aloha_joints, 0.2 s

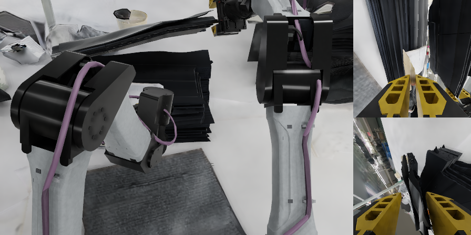R joints -7 132 127 -33 -25 82, 626 -171 300, 75 34 -57, -59 -6 -81, 46. L joints -29 111 43 42 -29 -102, 443 20 159, 93 5 -37, 37 -1 93, 8. Camera -257 32 742, 76 -9 -65, -12 -99 1
[-0.505, 1.932, 0.757, 0.735, -0.506, -1.773, 0.09, -0.114, 2.312, 2.212, -0.578, -0.441, 1.433, 0.49]

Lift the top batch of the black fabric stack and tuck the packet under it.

[-0.502, 1.964, 0.774, 0.763, -0.512, -1.784, 0.00, -0.107, 2.303, 2.208, -0.563, -0.416, 1.433, 0.05]
